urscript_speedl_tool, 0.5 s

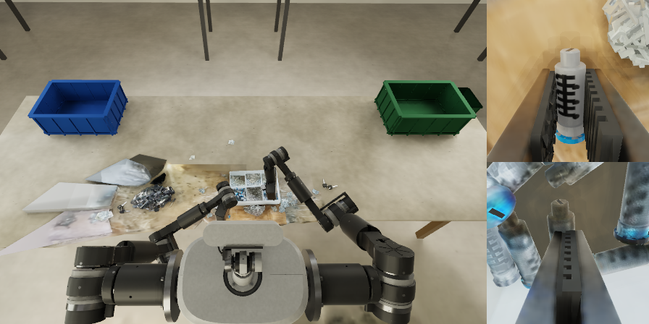R 162 1246 668, 18 98 -2, 10 0 100, 0. L -78 1259 555, 0 100 0, 31 0 95, 12. Camera 1275, 0 82 57, 100 -1 0

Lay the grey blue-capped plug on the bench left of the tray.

speedl(in_tool([0.006, 0.008, -0.003, 0.06, 0.01, 0.24]), a=5) # right
rq_move(255) # right
speedl(in_tool([-0.001, -0.003, -0.083, 0.00, 0.00, 0.00]), a=5) # left
rq_move(250) # left
